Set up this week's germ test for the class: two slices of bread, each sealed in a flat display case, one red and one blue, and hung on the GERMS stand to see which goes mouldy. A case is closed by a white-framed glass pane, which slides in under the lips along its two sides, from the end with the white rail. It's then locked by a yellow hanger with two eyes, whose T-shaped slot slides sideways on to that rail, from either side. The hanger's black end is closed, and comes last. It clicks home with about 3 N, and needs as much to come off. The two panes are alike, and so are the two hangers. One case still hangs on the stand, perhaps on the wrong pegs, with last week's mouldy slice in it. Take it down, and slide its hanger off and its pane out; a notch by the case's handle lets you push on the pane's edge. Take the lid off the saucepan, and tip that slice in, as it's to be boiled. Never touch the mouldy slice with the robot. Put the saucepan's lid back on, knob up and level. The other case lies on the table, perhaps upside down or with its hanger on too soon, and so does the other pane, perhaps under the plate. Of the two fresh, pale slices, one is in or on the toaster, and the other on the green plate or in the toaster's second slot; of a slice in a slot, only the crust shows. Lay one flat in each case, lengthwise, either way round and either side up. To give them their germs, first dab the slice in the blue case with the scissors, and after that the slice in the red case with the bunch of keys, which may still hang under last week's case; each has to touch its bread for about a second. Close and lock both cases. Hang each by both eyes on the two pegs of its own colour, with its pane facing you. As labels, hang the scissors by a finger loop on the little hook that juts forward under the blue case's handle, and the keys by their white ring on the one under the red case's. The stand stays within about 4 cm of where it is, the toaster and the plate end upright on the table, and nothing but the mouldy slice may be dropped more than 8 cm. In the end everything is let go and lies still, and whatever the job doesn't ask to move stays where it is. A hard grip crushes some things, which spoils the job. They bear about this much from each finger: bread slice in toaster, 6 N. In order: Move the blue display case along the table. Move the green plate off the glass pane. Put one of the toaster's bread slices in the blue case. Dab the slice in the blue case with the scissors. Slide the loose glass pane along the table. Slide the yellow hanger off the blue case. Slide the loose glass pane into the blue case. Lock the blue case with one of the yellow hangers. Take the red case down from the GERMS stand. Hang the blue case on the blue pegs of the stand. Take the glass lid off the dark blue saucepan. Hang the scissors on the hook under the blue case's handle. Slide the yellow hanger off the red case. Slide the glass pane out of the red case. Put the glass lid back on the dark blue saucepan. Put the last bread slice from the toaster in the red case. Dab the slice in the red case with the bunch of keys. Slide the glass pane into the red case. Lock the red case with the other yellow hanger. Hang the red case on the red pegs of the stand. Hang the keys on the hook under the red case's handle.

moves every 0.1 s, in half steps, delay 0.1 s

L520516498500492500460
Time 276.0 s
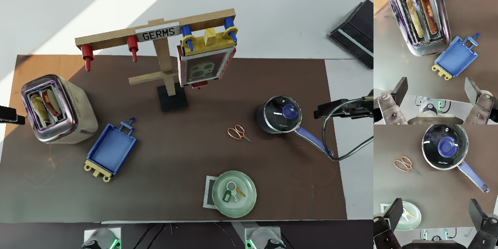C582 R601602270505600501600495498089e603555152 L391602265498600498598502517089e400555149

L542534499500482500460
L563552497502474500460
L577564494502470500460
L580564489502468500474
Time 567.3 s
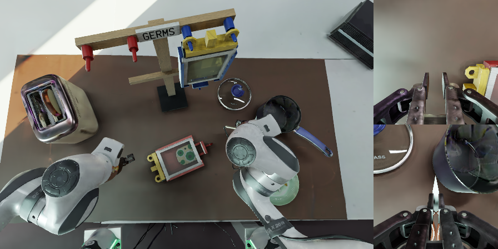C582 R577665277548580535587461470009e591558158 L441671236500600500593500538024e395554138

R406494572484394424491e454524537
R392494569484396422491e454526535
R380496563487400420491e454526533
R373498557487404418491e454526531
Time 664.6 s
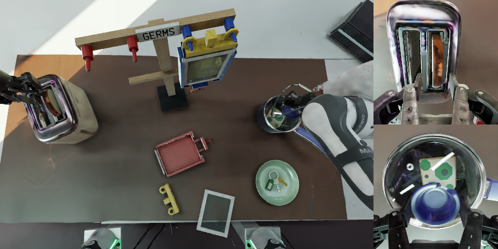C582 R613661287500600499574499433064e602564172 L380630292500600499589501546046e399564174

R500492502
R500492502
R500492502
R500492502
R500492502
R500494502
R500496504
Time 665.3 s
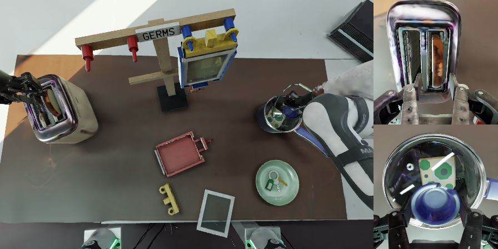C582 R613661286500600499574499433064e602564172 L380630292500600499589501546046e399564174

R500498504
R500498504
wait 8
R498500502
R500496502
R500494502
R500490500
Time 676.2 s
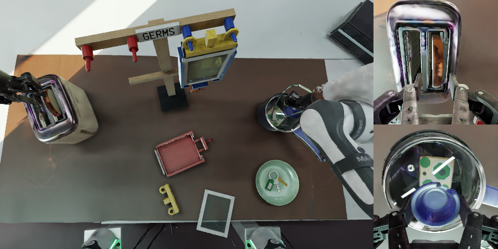C582 R614659287505600503574498433064e601562170 L380630292500600499589501546046e399564174

R502492518
R502492518
R502492518
R498492514
R495492511
R493492505
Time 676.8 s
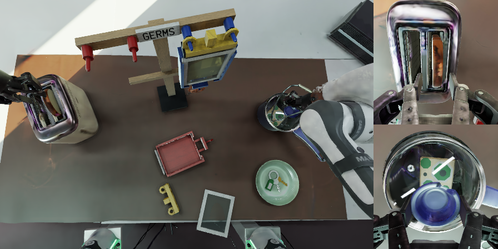C582 R614659287505600504574499433064e601562169 L380630292500600499589501546046e399564174

R490492501
R490492501
R492492501
R494492501
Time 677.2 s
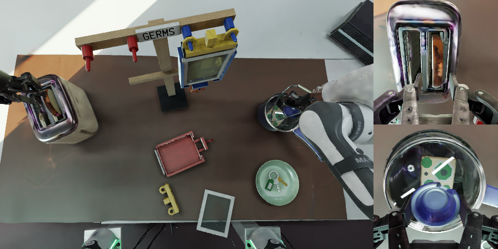C582 R613660287505600504574499433064e601562169 L380630292500600499589501546046e399564174

R498494504500498502490
R498496504
R498498504
R498498504498498504490
R498500504495500506490
R498502504495500506490
R498504504493498507490
R498504504493498507490
R498506504493500509490
R498508504491498509490
R498508504491498511490
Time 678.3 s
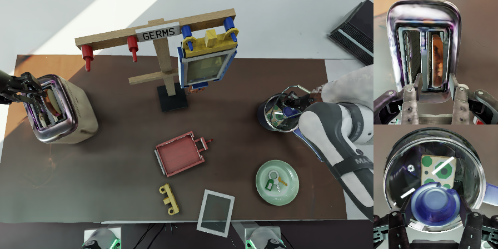C582 R613660287505600504574499433064e601562169 L380630292500600499589501546046e399564174

R497510506491498511490
R497512510491498511490
R497512512491498511490
R496512514493496509490
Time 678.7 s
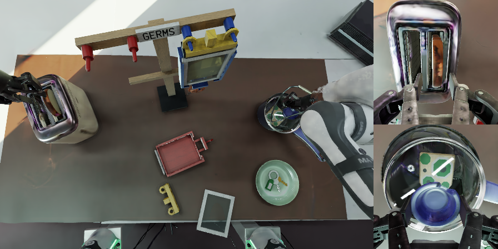C582 R613660286503600502573499432064e602562169 L380630292500600499589501546046e399564174

R498512516493496509490
R498512516493496507490
R498512516493496507490
R498512516495498508490
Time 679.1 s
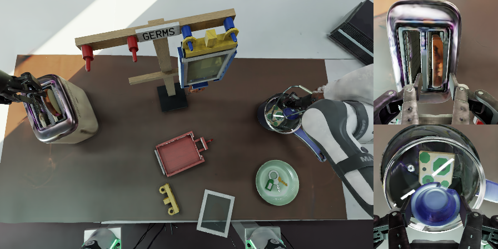C582 R613660285502600501574499432064e602562170 L380630292500600499589501546046e399564174

R496512516
R497512512
R499510506
R500510504
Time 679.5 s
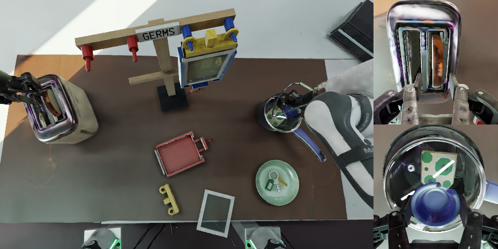C582 R613660287499600498574500433064e602564172 L380630292500600499589501546046e399564174

R498510504
R500510502
R500510502
R500508500
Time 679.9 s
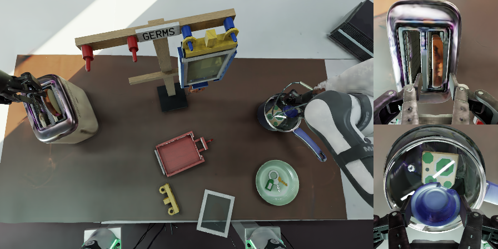C582 R613660287499600498574500433064e602564173 L380630292500600499589501546046e399564174

R498508500
R498508500
R498508500
R498508500
R498508500
R498508500
R498508500
R500500500
R500492500
R500482500
R500474500
R504472502509500493490
R508470505513500487490
R509468507520500482490
R511466505525500477490
R507464495520502480490
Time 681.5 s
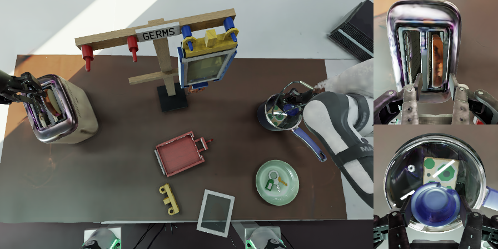C582 R614660290502600502575500434064e602564173 L380630292500600499589501546046e399564174

R497464488516502486490
R498458486513502491490
R499456488511502493490
R501460488511504493490
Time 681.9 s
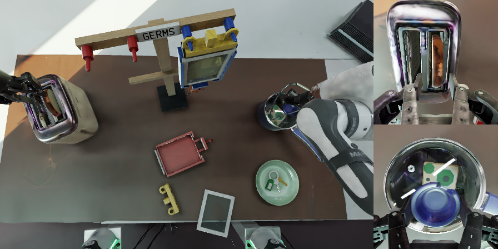C582 R615661290506600506575499434064e601563172 L380630292500600499589501546046e399564174

R501466488511504493490
R499472488509502493490
R501478488509502495490
R501478488507502495490
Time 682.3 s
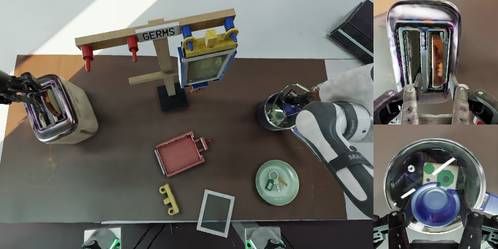C582 R614661290507599507575500434064e601563171 L380630292500600499589501546046e399564174

R501478488507502495490
R501478488507502495490
R501478488507502495490
R501476488505502494490
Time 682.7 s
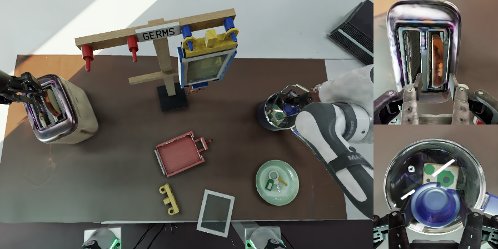C582 R615661290507599508575500434064e601563170 L380630292500600499589501546046e399564174

R501476488505502494490
R501478488504502496490
R501480490
R501482492
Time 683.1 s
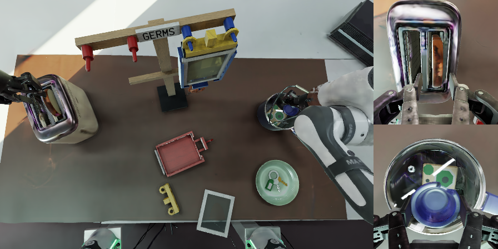C582 R614660290509599510575500433064e601562169 L380630292500600499589501546046e399564174

R502488496
R502494498
hold
R502504502
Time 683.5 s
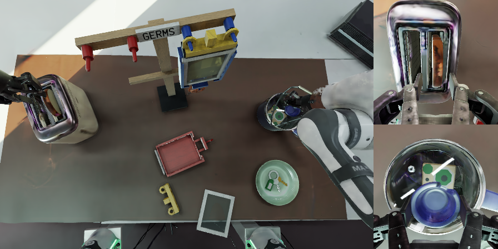C582 R614658288509599511574501433064e602561166 L380630292500600499589501546046e399564174

R502504504
R502502504
R502502504
R502502504
R502502504
R502502504
R502502504
R501504506500500496490
R501508508505500494490
R501508508
R497506508
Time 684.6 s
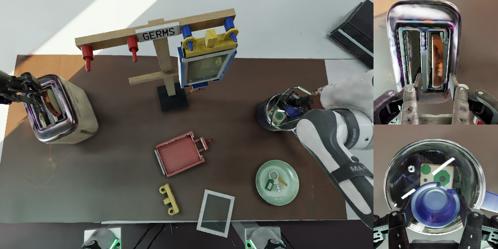C582 R615659288511599510574499433064e601561167 L380630292500600499589501546046e399564174

R499504508
R499504506
R498502504
R494502501
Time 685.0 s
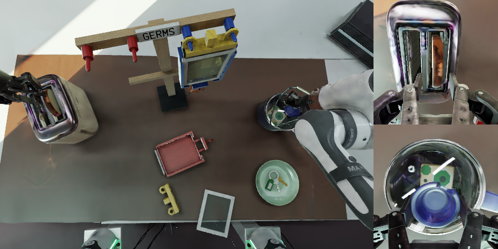C582 R615659289511599511574499433064e601561167 L380630292500600499589501546046e399564174

R492504497
R491504493
R491502489
R489500487
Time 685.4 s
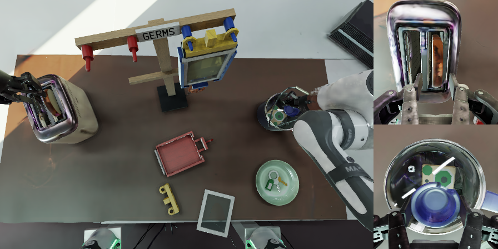C582 R614659289512599511574499433064e601561167 L380630292500600499589501546046e399564174

R491500487
R491500487
R491500487
R491500487
R492500485
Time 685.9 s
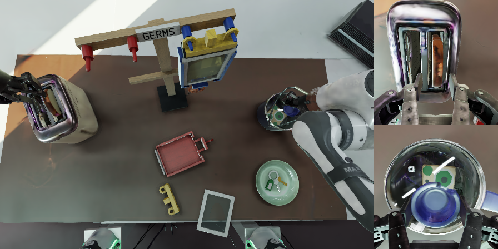C582 R614659289512599512574499433064e601561166 L380630292500600499589501546046e399564174

R493500487
R495496489
R499494494
R502494498
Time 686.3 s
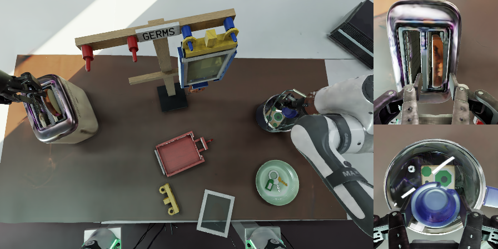C582 R613660287511599512574500433064e601560165 L380630292500600499589501546046e399564174

R504496500
R504498502
R504500504
R504500504
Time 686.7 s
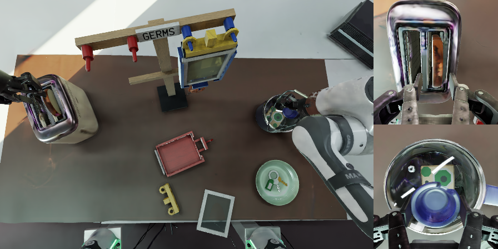C582 R613659287511599513574500433064e601559164 L380630292500600499589501546046e399564174

R502500504
R502500504
R502500504
R502500504
R502500504
R502500504
R502502504498500502490
R502504502
R502504502496500504490
R500506502493500505490
R496508504493500505490
R493510505493498507490
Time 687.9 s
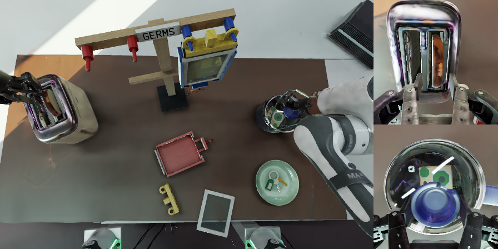C582 R614659286511599512574500433064e601560164 L380630292500600499589501546046e399564174

R491514507493498507490
R491514507493498507490
R491514507493496507490
R491514509495496510490
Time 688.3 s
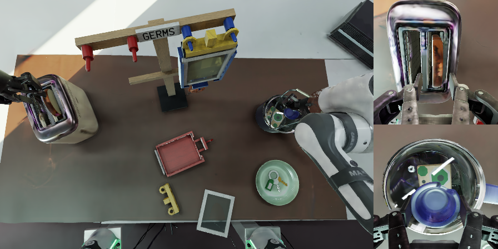C582 R614659286510599509573499432064e601560165 L380630292500600499589501546046e399564174

R491514507495496510490
R491514507493496509490
R491516507493496509490
R489516507493496509490
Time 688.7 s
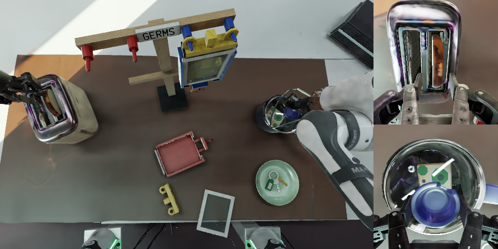C582 R614660286508599508573499432064e602560166 L380630292500600499589501546046e399564174

R489514507495498508490
R489514505495498508490
R489514505495498506490
R489514505495496506490
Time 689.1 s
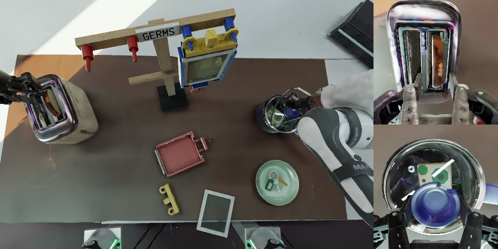C582 R614660286507600507573499432064e602561167 L380630292500600499589501546046e399564174

R489516505495496506490
R492516503
R494514503
R496514502
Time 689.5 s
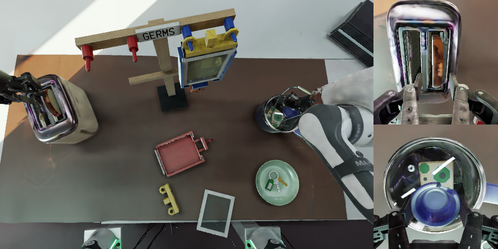C582 R613660286505600505574500433064e601561168 L380630292500600499589501546046e399564174

R496514502
R496514500
R496514500
R496514500
R496514500
R496514500
R496514500
R496514500
R496514500
R496510500500500498490
R496508500
R496504500501500494490
R496502500501500492490
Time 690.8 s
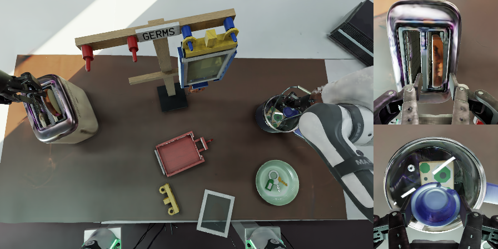C582 R613660287505600505575500433064e601562168 L380630292500600499589501546046e399564174

R498500500501502492490
R500496498499502490490
R500492498499502488490
R500490496500502486490
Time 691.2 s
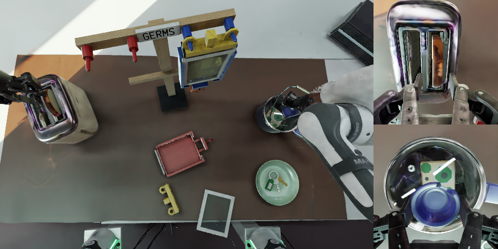C582 R612660287505600505575500434064e601562169 L380630292500600499589501546046e399564174

R502488496500502486490
R503488494499504488490
R505486494501504488490
R509482495501504488490
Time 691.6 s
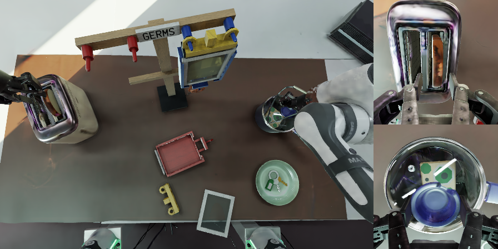C582 R611661287506600504576498435064e601562170 L380630292500600499589501546046e399564174

R509482493501504488490
R509482493501504488490
R509482493501504490490
R509484493501502494490
